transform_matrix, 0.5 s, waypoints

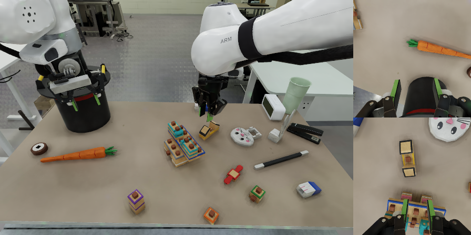R 480 -105 142, 0 -1 -100, -80 -60 0, 31. L 425 271 222, 7 -4 -100, -46 89 -7, 54. Camera -64 7 562, 78 -1 -62, -1 -100 1
right matrix: 0.605 -0.797 -0.001 0.480 -0.797 -0.605 -0.005 -0.105 0.004 0.004 -1.000 0.142; gripper: 0.031
left matrix: -0.888 -0.455 0.069 0.425 -0.458 0.888 -0.040 0.271 -0.043 -0.067 -0.997 0.222; gripper: 0.054

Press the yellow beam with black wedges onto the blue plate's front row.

right matrix: 0.663 -0.748 -0.003 0.527 -0.748 -0.663 -0.003 -0.133 0.000 0.004 -1.000 0.111
left matrix: -0.888 -0.455 0.070 0.425 -0.458 0.888 -0.041 0.271 -0.043 -0.068 -0.997 0.223
